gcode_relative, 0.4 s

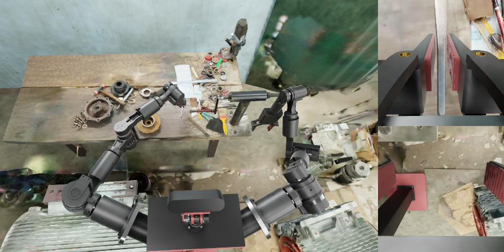R 450 -431 153, 3 1 -100, -2 -100 -1, 86. L 684 30 81, 29 -19 -94, -14 -98 16, 12. Camera -136 30 1343, 47 -3 -88, -4 -100 1

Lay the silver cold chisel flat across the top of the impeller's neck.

T2 G91 G1 X0.9 Y0.6 Z2.2 A0.2 B-0.2 C0.2 S0.0
